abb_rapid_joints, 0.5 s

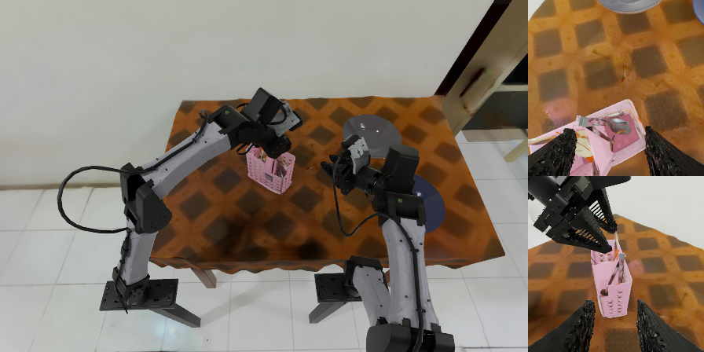R joints -12 44 46 -32 -49 -23, 257 -231 287, 71 62 -33, 66 -75 -1, 33. L joints -50 122 126 -53 1 10, 363 -117 248, 42 -51 -75, -84 -53 -11, 52. Camera -167 -47 870, 55 -2 -83, -3 -100 0
T_ROB_R: MoveAbsJ [-11.6,43.9,45.9,-31.8,-48.9,-23.2], vmax, fine, tool0;
T_ROB_R: g_MoveTo 33.3;
T_ROB_L: MoveAbsJ [-49.6,122.2,126.3,-52.7,0.8,10.1], vmax, fine, tool0;
T_ROB_L: g_MoveTo 52.2;

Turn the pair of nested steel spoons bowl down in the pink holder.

T_ROB_R: MoveAbsJ [-11.6,44.0,46.1,-31.5,-49.1,-23.2], vmax, fine, tool0;
T_ROB_R: g_MoveTo 33.9;
T_ROB_L: MoveAbsJ [-35.4,91.6,96.7,-44.6,19.3,15.7], vmax, fine, tool0;
T_ROB_L: g_MoveTo 56.4;
